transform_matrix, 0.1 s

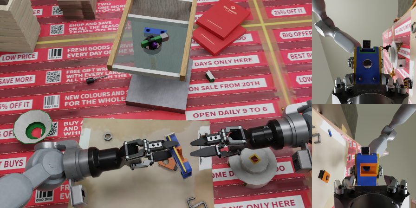R 417 -92 139, -4 100 -8, -8 8 99, 74. L 426 -51 131, 3 -99 10, 8 -10 -99, 64. Camera 126 24 840, 51 -6 -86, -11 -99 0
right matrix: -0.996 -0.082 -0.042 0.417 -0.048 0.079 0.996 -0.092 -0.079 0.993 -0.083 0.139; gripper: 0.074
left matrix: -0.997 0.078 0.028 0.426 -0.035 -0.098 -0.995 -0.051 -0.075 -0.992 0.100 0.131; gripper: 0.064

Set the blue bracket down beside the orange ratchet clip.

right matrix: -0.996 -0.081 -0.036 0.420 -0.043 0.084 0.996 -0.096 -0.078 0.993 -0.087 0.138; gripper: 0.073
left matrix: -0.996 0.080 0.032 0.428 -0.040 -0.100 -0.994 -0.049 -0.076 -0.992 0.103 0.133; gripper: 0.048
